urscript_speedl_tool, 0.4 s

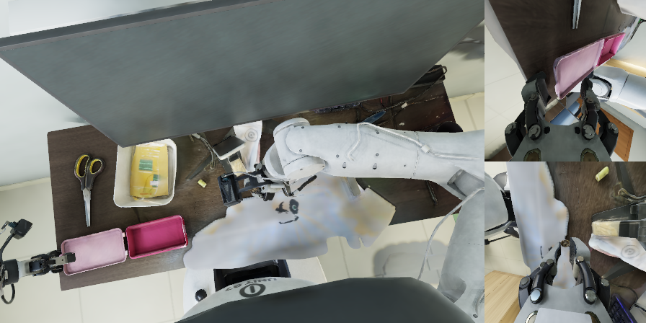R 32 799 84, -31 92 -23, -27 14 95, 16. L -470 868 -95, 69 70 17, 68 -71 17, 60. Camera 902, 0 98 19, 100 0 0

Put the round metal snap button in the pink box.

speedl(in_tool([0.209, -0.024, 0.113, 0.14, 0.03, 0.06]), a=5) # right
rq_move(253) # right
speedl(in_tool([0.000, 0.000, 0.000, 0.00, 0.00, 0.00]), a=5) # left
rq_move(129) # left
